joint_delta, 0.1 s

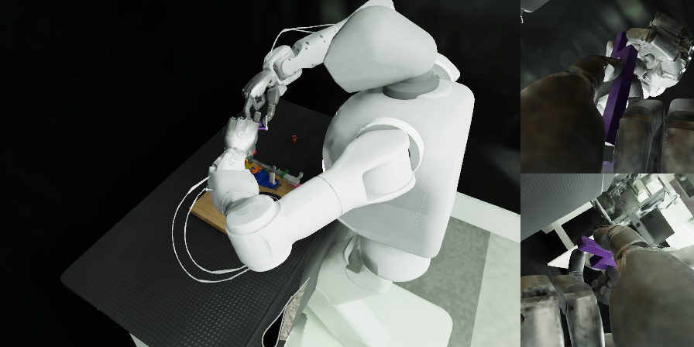R joints 118 -41 -35 95 -62 5 24, 416 -4 327, -39 57 -73, -81 -58 -2, 21, tips -41 -82 195, -37 -107 193, -21 -77 97, -3 -80 91, 17 -87 79. L joints 78 -59 -5 103 -120 -56 16, 400 45 351, 31 -83 -46, 28 -38 88, 10, tips -40 91 190, -39 107 190, -20 80 101, 0 82 92, 19 85 84. Camera -75 837 1086, 35 -61 -71, -86 -51 1

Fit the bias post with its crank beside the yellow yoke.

R512492502490502519515502t500499500i500501500r500500500 L500500500500500500500490t500500500r500500500
